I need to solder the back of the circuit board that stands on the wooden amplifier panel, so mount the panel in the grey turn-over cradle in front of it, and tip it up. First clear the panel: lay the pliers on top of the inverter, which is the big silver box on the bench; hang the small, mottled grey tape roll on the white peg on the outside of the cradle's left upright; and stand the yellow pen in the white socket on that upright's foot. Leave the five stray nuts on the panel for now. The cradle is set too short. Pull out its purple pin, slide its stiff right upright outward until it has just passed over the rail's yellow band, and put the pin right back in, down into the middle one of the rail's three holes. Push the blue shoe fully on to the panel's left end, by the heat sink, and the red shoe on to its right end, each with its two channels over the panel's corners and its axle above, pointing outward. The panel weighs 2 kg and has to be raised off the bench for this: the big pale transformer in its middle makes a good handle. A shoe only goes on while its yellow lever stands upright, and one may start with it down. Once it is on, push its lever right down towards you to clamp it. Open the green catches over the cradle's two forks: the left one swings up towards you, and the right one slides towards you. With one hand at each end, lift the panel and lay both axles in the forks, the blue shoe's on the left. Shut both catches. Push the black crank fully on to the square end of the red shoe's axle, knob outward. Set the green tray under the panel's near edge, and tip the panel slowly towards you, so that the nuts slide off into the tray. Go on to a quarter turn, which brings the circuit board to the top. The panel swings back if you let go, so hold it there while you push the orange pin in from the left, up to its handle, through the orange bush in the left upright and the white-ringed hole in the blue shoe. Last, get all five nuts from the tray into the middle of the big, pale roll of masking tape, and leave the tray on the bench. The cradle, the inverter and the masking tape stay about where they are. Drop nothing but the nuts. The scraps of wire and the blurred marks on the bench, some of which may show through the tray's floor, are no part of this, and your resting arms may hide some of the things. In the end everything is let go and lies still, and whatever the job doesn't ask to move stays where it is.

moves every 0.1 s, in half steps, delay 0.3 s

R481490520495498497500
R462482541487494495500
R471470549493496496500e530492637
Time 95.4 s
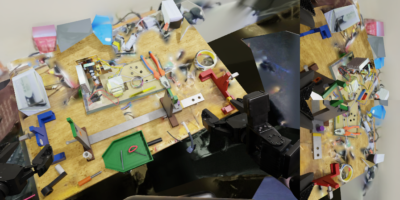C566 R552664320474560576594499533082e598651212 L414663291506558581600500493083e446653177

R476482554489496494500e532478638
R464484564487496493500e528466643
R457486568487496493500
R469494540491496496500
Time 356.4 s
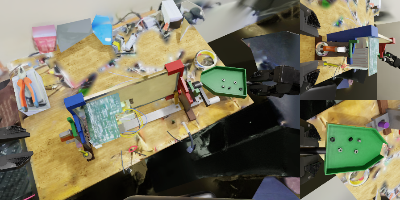C566 R596687351457581539515464592016e639589254 L412664288581549532537500407049e383589200

R547498547499510494490
R536496541501508494490
R520496523
R514494519500502498490
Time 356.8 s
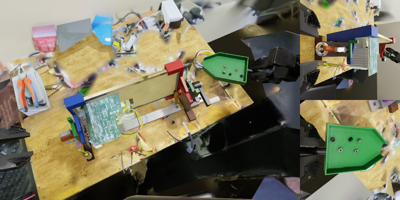C566 R600686363465583542523464590016e636593260 L412664288581549532537500407049e383589200

R518494520
R518494520500502498490
R517494518
R511494515500502498490
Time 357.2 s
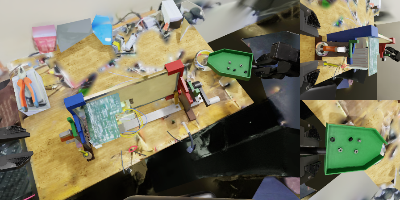C566 R605686367468585543524464590016e634594263 L412664288581549532537500407049e383589200

R509492514
R507492514
R507494514500500498490
R509494514
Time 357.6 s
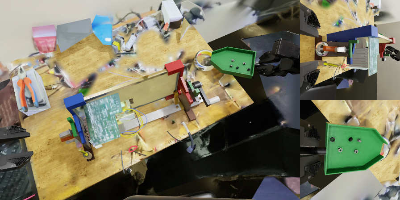C566 R608686370470585542524464590016e633595264 L412664288581549532537500407049e383589200

R504494511
R503494507
R499494504
R497494503
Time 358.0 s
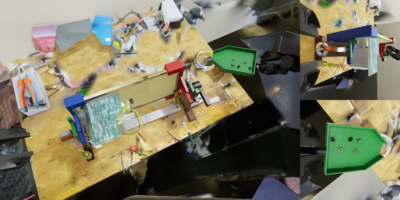C566 R610686372471586542524464590016e632596266 L412664288581549532537500407049e383589200

R497494503
R497494503
R497494503
R497494503
R499494504
R500496502
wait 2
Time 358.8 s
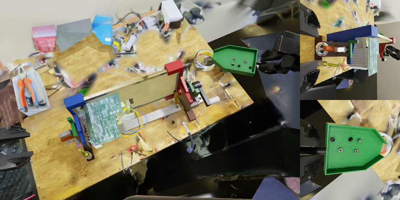C566 R610686372471586542524464590016e632596266 L412664288581549532537500407049e383589200

hold
R495492503496502489490
R490486506494502478490
R476480509494498478490
R474484505492498480490
R483484504495498485490
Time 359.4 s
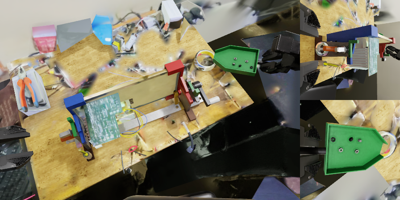C566 R611685372477588541523464590016e631595267 L412664288581549532537500407049e383589200

R483484504496498489490
R489484502496500489490
R487484503496500489490
R487484503496498491490
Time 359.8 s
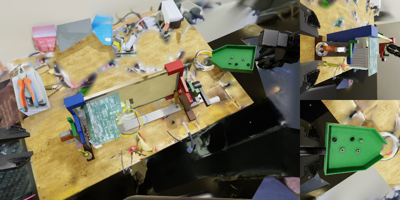C566 R608681374489592537518465592016e629594270 L412664288581549532537500407049e383589200

R487484501496498491490
R489484502496500489490
R487484503496500489490
R485484503496498489490
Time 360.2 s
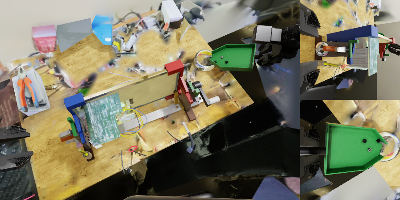C566 R606678374496594535515466593016e627594273 L412664288581549532537500407049e383589200

R487484503496500489490
R485486503496500489490
R485484505496498489490
R483480504495498485490
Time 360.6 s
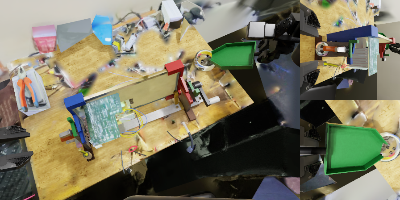C566 R604674375504595532512468594016e624593276 L412664288581549532537500407049e383589200

R480474506494500480490
R474474509494500480490
R476476509494500480490
R480478508494500480490
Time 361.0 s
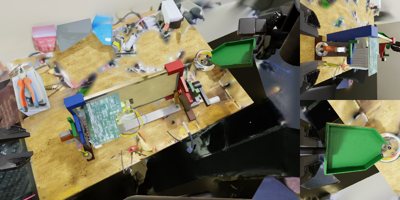C566 R601670375513595529509470595016e620592281 L412664288581549532537500407049e383589200

R482478508494500480490
R490486506496500489490
R500496502
R506502499
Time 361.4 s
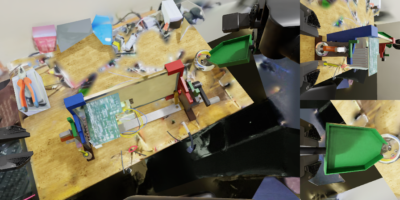C566 R596665377526593525504473596016e612590287 L412664288581549532537500407049e383589200

R504502499
R504502499
R502502498
R502502498
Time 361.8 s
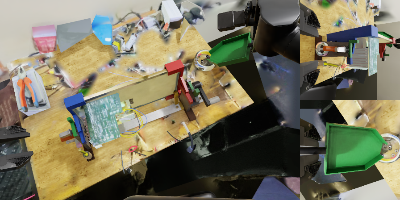C566 R595663378529593524503474596016e610590289 L412664288581549532537500407049e383589200

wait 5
R500494490505508505490
R498488479510514510490
R490502461515518517490
R483518447518522520490
R481526435518524522490
R478524432518524522490
R485512458509514514490
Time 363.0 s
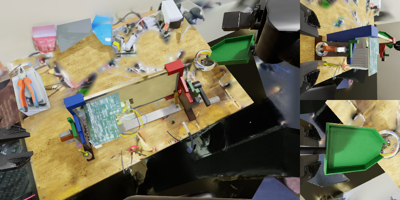C566 R596663372525593529518467592016e615591285 L412664288581549532537500407049e383589200

R485512458510512512490
R487516446515518516490
R486518450509514514490
R485518454511514515490
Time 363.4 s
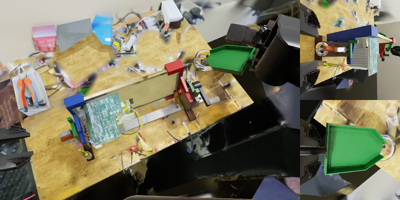C566 R593667361518592535536461585016e621597278 L412664288581549532537500407049e383589200

R491518449517522516490
R491514447517522516490e531500462
R489522436519526518490e537514443
R488530432522528521490e544510430
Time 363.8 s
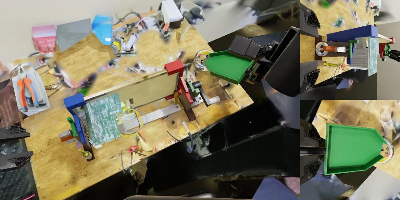C566 R591672352513591539548460578016e626601272 L412664288581549532537500407049e383589200

R493532439519524518490e541498433
R498542442515524516490e540482439
R497552448513522515490
R494550454509516514490
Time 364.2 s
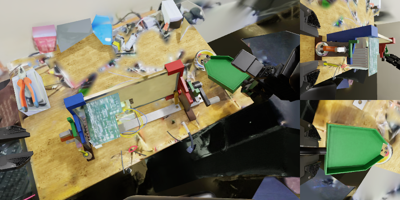C566 R589677342509588547562458566016e632601264 L412664288581549532537500407049e383589200

R494558454508514512490
R492564459512516513490
R494564460508514512490
R496556471502508509490
